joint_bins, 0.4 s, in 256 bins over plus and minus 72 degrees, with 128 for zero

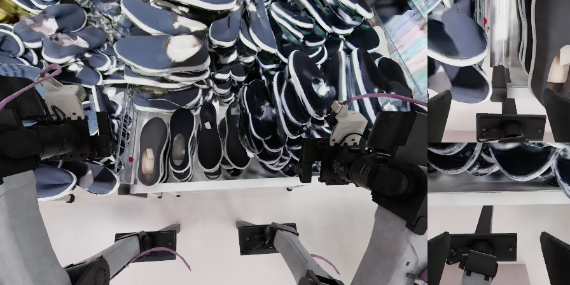R joints -18 71 101 -92 -8 -16, 196 -282 318, 47 -2 -88, -2 -100 1, 87. L joints 12 85 111 -87 4 9, 275 280 321, 49 3 -87, 4 -100 -1, 87. Camera 109 -5 764, 35 -4 -94, -5 -100 3

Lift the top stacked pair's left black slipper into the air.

128 128 128 128 128 128 255 100 113 92 154 118 109 235
